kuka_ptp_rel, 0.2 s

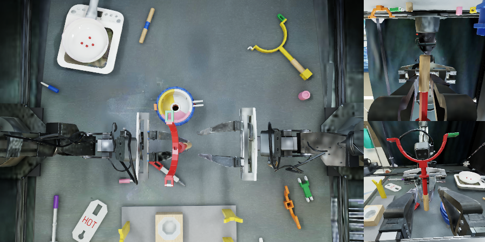R joints 0 -3 59 1 -58 -1, -8 -40 191, -1 100 1, 100 1 0, 37. L joints -2 13 52 -3 -64 2, -10 0 139, -1 -100 -3, 100 -1 1, 13. Camera 0 7 849, 7 0 -100, 0 -100 0

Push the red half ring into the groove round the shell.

R: PTP_REL {A1 0.07, A2 0.12, A3 0.04, A4 0.22, A5 -0.29, A6 -0.06}
R: GRIP(37.1)
L: PTP_REL {A1 -0.07, A2 0.13, A3 -0.08, A4 -0.16, A5 -0.34, A6 0.00}
L: GRIP(0.0)
